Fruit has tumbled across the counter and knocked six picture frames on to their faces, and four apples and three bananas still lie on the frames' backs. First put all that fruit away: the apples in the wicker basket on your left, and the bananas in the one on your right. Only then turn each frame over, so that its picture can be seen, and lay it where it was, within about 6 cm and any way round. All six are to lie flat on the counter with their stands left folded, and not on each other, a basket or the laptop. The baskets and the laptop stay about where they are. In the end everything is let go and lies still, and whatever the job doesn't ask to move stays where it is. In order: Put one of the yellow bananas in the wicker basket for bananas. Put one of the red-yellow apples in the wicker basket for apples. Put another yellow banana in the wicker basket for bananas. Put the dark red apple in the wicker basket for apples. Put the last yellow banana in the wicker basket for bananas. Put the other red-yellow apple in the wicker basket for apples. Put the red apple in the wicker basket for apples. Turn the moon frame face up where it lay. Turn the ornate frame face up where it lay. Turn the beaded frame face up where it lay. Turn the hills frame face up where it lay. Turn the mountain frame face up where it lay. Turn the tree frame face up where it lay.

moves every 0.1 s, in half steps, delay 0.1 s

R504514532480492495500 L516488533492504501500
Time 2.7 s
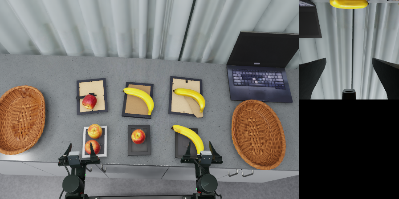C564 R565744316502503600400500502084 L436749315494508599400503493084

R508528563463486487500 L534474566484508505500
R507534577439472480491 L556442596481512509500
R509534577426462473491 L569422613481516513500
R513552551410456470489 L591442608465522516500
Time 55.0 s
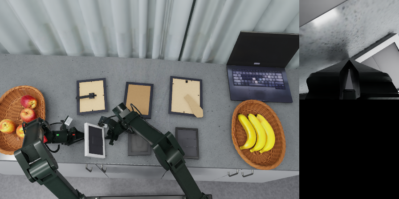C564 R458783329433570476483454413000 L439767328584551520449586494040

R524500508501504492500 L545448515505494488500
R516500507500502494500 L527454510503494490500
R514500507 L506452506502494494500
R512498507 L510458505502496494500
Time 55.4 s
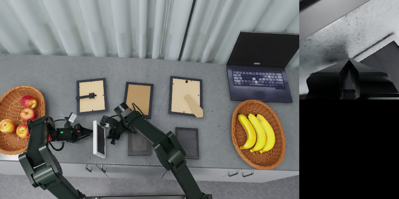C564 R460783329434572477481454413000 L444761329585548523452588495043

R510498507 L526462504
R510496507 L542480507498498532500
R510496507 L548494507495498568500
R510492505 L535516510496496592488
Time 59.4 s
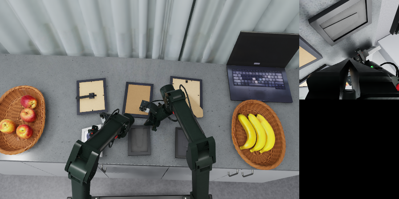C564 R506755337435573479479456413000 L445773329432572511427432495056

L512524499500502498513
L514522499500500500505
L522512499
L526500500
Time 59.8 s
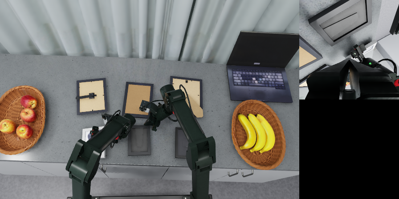C564 R506755337435573478479456413000 L449777329435575511424435495069

L514496499
L498498494498500506500
L490502495498500506500
L492502495498500506500
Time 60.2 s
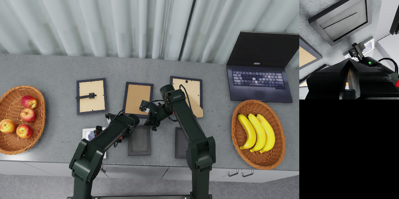C564 R506755337435573478479456413000 L452777329435575512424435495069

L492500495498500506500
L492500495498500506500
L492500497500500506500
L494500500
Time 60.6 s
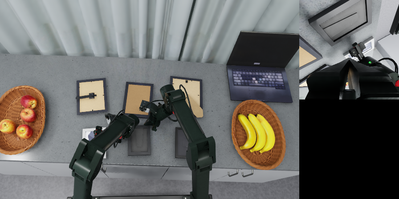C564 R506755337435573478479456413000 L451777329434575511425435495069

L496500500
hold
hold
hold
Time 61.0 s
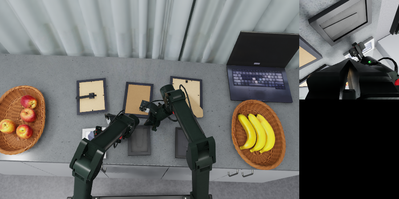C564 R506755337435573478479456413000 L451777329434574511425434495069

hold
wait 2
L512466505500504494494
L524434508503508488494
L485430549511528457471
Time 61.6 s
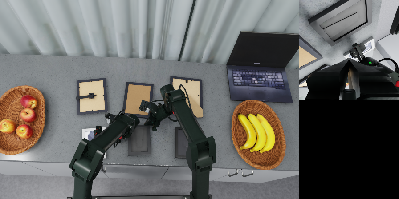C564 R506755337435573478479456413000 L452772330435575513424435496064

L438450586515546431474
R470506532506504500500 L404472620519552423469
R440514562514506501500 L409484628523558427482
R405522598524510502500 L415494625523560431476
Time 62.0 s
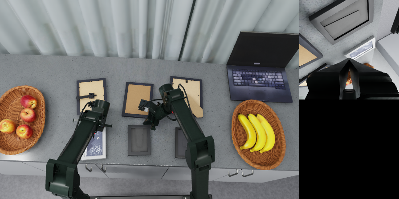C564 R501756341434573481479458412000 L435766346477592530404473509023

R392524617530514502500 L413490626525558432485
R387524629534516502500 L413496624527560430484
R387526629534518500500 L414502618529560426492
R389532629538520501500 L442522584527554434500
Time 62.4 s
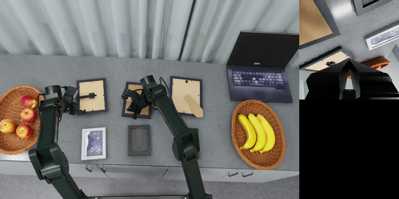C564 R479761363432573500474476406000 L414767369526587542407511535000

R389538627540522503500 L472538552524548441500
R419554599534520502500 L506520524517532463500
R451572565526518500500 L513496513513516481500
R479544541516512499500 L513476511513508493500
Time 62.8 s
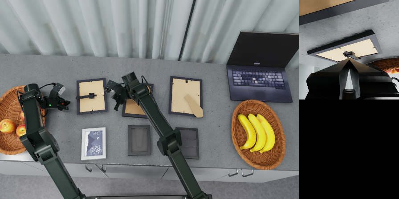C564 R462772379433571520466494406000 L409775373553575539420531551000

R492510532512508501500 L509480513512506495500
R501492518506506500500 L507484511510504495500
R505498512504506500500 L507484511510504495500
R505504508 L505486508508504497500
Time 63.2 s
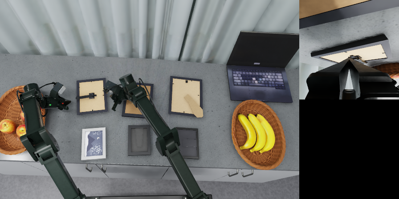C564 R461773381433570523464497407000 L410773374555573540421530554000

R503496512 L502492506
R501490512 L500496504
R500494506
hold
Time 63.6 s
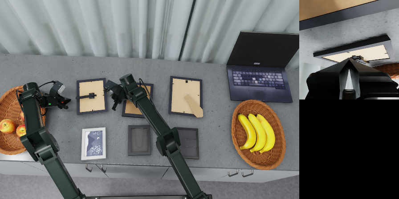C564 R461772383433569526463499407000 L410771375556571542422529555000

R502506500 L500504498
hold
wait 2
R494530498 L502536498498498500500
R488562497500498500500 L506570498498496498500
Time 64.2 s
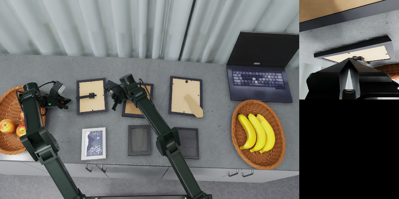C564 R461774383433570526462499407000 L411773375557571541422530555000

R486568497 L506574500
R486560497 L506558504
R486536497 L511528509
R482516499 L518514507
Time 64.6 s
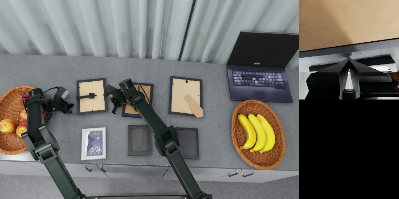C564 R459783383432569526463500407000 L412784375558570543422531554000

R460514469494490504500 L542508501496504494500
R440512444487480509500 L565500494495506484500
R436502436487476515500 L571488493496508476500
R425490425486468523500 L580476495498512468500
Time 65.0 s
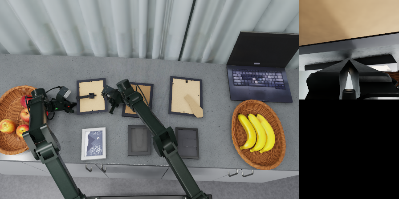C564 R456783382432568526464499407000 L415784376559568544422532555000

R427490425489470521500 L580454495500512466500
R427490427489470521500 L580432495500512466500
R429490427489470519500 L574416497479492448514
R431490429489470517500 L570404503460472433509
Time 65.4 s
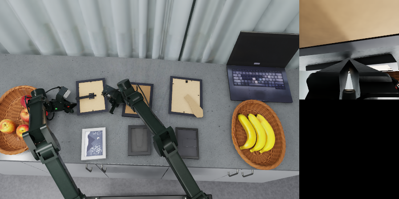C564 R456783383431567525464498407000 L415780375560568542422538549001

R433492429489472517500 L568414503447458424517
R434494431491474515500 L564436498441454426511
R442498438491476513500 L561456494438456432518
R450500444491480509500 L563464494440458436512
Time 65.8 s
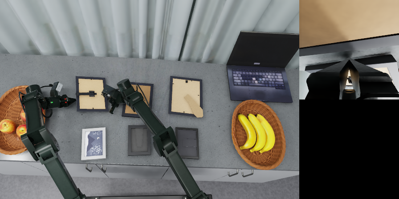C564 R456783382430567525464498407000 L416770375566561543430572506021

R461494459495484508500 L572456503463476447515
R470488472500488506500 L580446509487490457509
R487496483500494500500 L591432516502500470511
R503504492500500496500 L597430519505506482507
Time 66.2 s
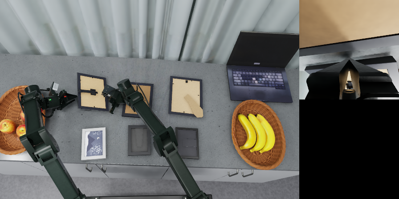C564 R457783383432568526463498407000 L421762377573550547450586487037

R503504492 L595442516503506490507
R500506494498498498500 L581458514500504496500
R498506494 L540472507
R498506494498498498500 L508474503
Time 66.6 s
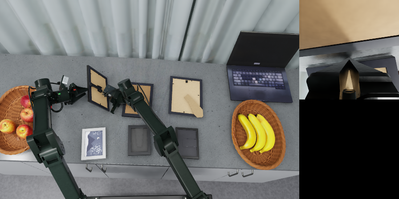C564 R458783383433570527462499407000 L437751379578543545456589491043

R496506494 L500478502
R496506494 L508480505
R498506494 L534488508497500538500
R500506494 L551496512493500574500
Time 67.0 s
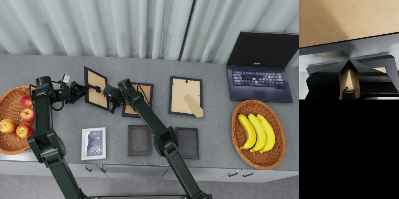C564 R458783383433570527462499407000 L437750380574550544450586487043

R500502494 L553510510489502598490
R500496494 L542522505487500603490
R506476494 L506526500489498579480
R512456495 L480518499492496556485
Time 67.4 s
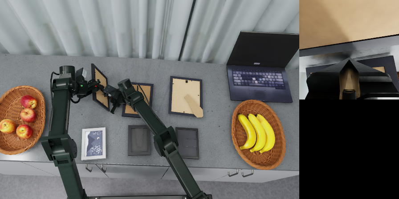C564 R459783382434570526462499407000 L449752381536585538411544487029

R550426495 L474512498496496528480
R583408494 L476504500499496516487
R625418496 L492494503502498506493
R650444498 L494490504502498504493
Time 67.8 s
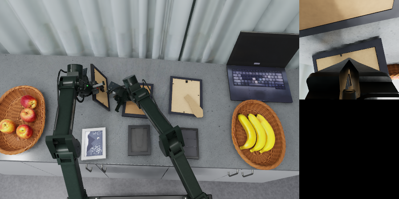C564 R472768381433570525463498407000 L445754380527589536407534485016

R596478497 L494490504502498504493
R532492496 L494492504
R489500489502494502500 L494492506504498504490
R487498489500494502500 L496492506504498504490
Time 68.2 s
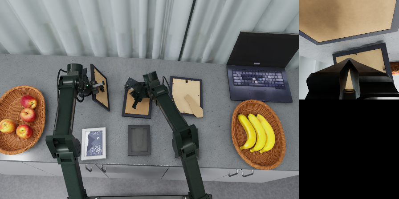C564 R485766381434571526462498408000 L445754380527590535407534484016

R496494498 L496492506504498504490
R500494498 L496494506504498504490
L496494506
L496492506
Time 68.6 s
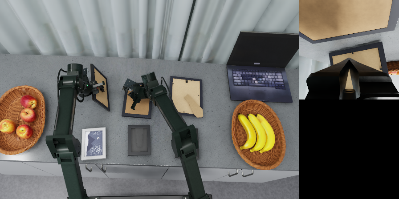C564 R485765381433570526463498407000 L445754380526590535407533484016

L498494504
L500494504
L502494502
L502494502
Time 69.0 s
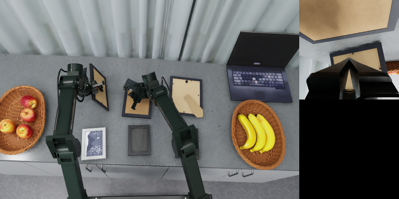C564 R485765381433570526463498407000 L444754380524590536407532484016

L502496502
L502496500
L502496500
hold
hold
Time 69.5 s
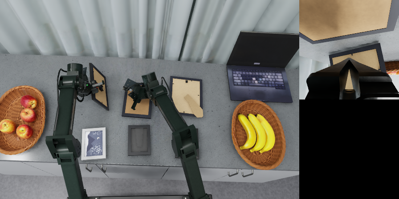C564 R485765381433570525463498407000 L444753381524590537407532484016

hold
R538476507 L496482500497500518490
R575452513 L492464497493500538490
R593442516 L484474495490500563490
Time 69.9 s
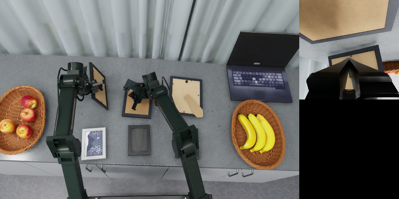C564 R489762380433570524465498406000 L444748382516591537404524484016

R597448519 L477500486483500579490
R554478506 L467524484478498589490
R514496495 L461530483478498593490
R494502494 L457534485482498595490
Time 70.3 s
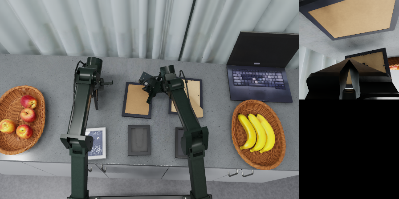C564 R503755384433570526462499407000 L443749381474592530404477487016

R496500498 L455538487483496597490
L456536493488496589490
L458530497492496584490
L466520498496496556490
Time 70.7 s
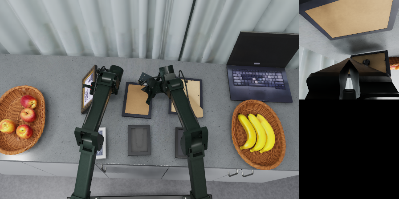C564 R502755383433570525463498407000 L440758379435572522425434494016

L472508500502496534490
L476504500503498520490
L480508497501498516490
L490518495499498510519
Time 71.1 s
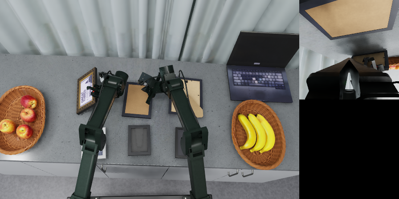C564 R502755383433570525463498407000 L438762379428565523432427492016

L502532496500498504519
L510542497500498498532
L516544497500498494519
L514544497500498494525
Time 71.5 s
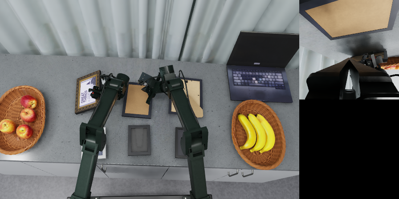C564 R502755383433570525463498407000 L441769379430568524429430492050

L512548499500498494516
L514544497498498498513
L514538499498498500505
L518526497
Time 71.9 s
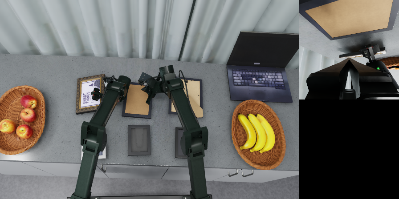C564 R502755383433570525463498407000 L445776380435572524424435491069

L522512498498498506500
L510502495497498508500
L497506490493498510500
L485510487493496510500
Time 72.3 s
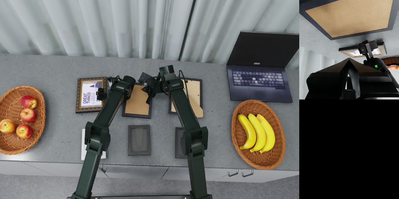C564 R502755383433570525463498407000 L450775381437573526423437490069

L483512487493496510500
L485510489493498510500
L485510489493498510500
L489510491495498508500
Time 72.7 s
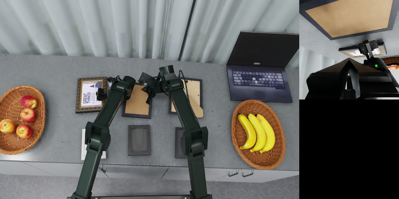C564 R502755383433570525463498407000 L449776381435572524425435490069

L492506495498500506500
L496502498
hold
hold
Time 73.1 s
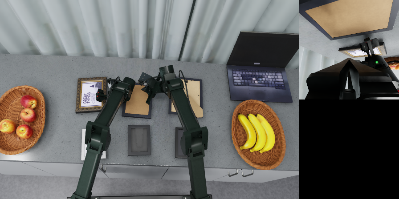C564 R502755383433570525463498407000 L448777380433571523426433491069

hold
hold
hold
hold
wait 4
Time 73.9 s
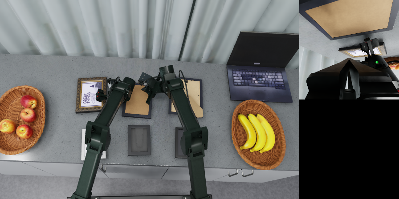C564 R502755383433570525463498407000 L448777380433570523426433491069

hold
R540506501496512504500 L518468503500504496495
R580512501489524507500 L534436506501510492495
R624510506483538513500 L587438512500540472475
R650504512481548515500 L632466509497566456478
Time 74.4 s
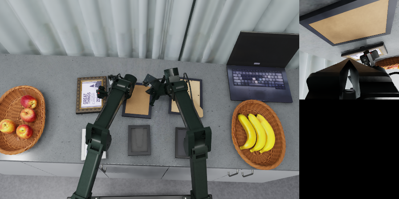C564 R514758382434569528453491412000 L453768381439573529423437496056

R654506506479552517500 L667482521500578446473
R650508504479552517500 L675488528504576448484
R648508504477552516500 L673502524501570452478
R646508504477552518500 L671504520501568454486
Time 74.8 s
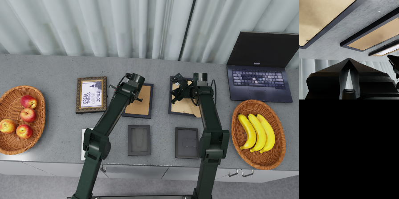C564 R545761383439568540428474436000 L483765384483586548413463534024

R650510502475554518500 L673502520501570452482
R650514498473556520500 L675508518501572452489
R650524498468562522500 L673518516501574450489
R648532498464568524500 L674522512502578448500
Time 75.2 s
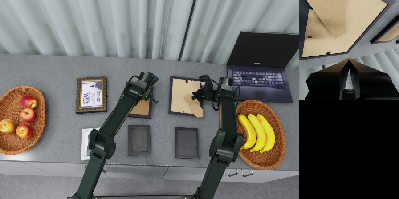C564 R574763383448569550415456471000 L514765388528583548427486567000

R610546499469560520500 L634540505501572452500
R572560501473552516500 L591558494499564460500
R530542502483530509500 L546540497500540474500
R514518503494516502500 L520514497501520486500
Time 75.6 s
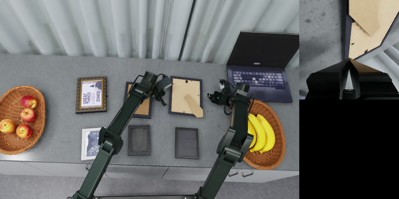C564 R589772383456572553417444507000 L532774389561573531454501589000

R506500504500506498500 L510494499501508492500
R506498502 L512492497500506494500
R504496502 L508498495498504496500
R504496502 L507512492496504498500
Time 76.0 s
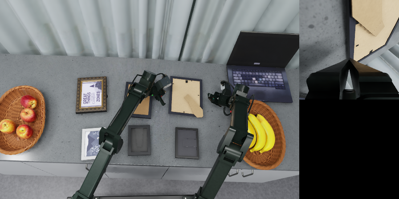C564 R590773383457572554417444508000 L533772389563571531456500590000

R502496502 L506510494
L506504498
hold
L502496500
